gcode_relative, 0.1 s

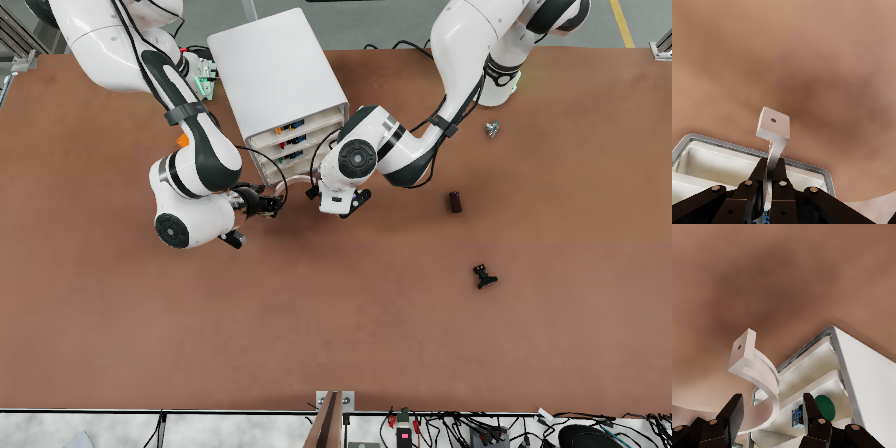R 465 -163 173, -53 31 -79, -51 -86 1, 54. L 434 -30 159, -28 -24 -93, 67 -74 -1, 8. Camera 859 32 1049, -33 -2 -94, 0 100 -2

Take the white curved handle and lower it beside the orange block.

T1 G91 G1 X-1.6 Y0.8 Z-2.1 A0.0 B0.0 C0.0 S53.7
T2 G91 G1 X0.0 Y0.0 Z0.0 A0.0 B0.0 C0.0 S0.3
